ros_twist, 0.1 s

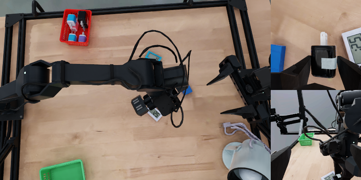R -58 -226 220, -25 97 2, 96 25 -8, 80. L -31 -107 52, -20 -34 -92, -42 88 -23, 34. Camera -129 1 722, 21 -2 -98, -8 -100 0

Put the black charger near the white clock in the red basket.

right_twist: {linear: {x: 0.000, y: 0.000, z: 0.000}, angular: {x: 0.00, y: 0.00, z: 0.00}}
right_gripper: {position: 0.080}
left_twist: {linear: {x: -0.005, y: -0.001, z: -0.006}, angular: {x: -0.01, y: -0.03, z: -0.08}}
left_gripper: {position: 0.000}
